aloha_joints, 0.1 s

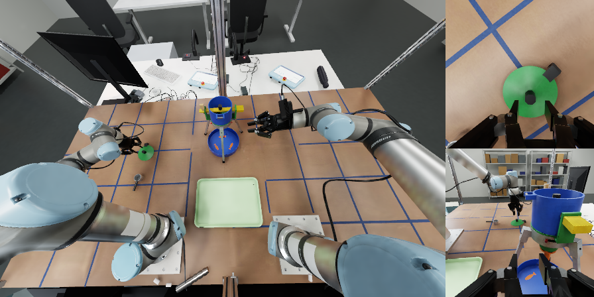R joints 73 -86 109 -80 -23 -126, 512 -128 309, 7 94 -34, 100 -8 0, 32. L joints -55 -107 -112 -46 88 -19, 531 575 83, 9 2 -100, 81 -59 6, 39. Camera 182 -19 813, 41 4 -91, -2 -100 -5
[-0.957, -1.875, -1.955, -0.800, 1.532, -0.335, 0.45, 1.279, -1.508, 1.907, -1.390, -0.395, -2.192, 0.37]

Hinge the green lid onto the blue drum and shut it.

[-0.961, -1.883, -1.946, -0.806, 1.529, -0.344, 0.45, 1.279, -1.508, 1.907, -1.390, -0.395, -2.192, 0.36]
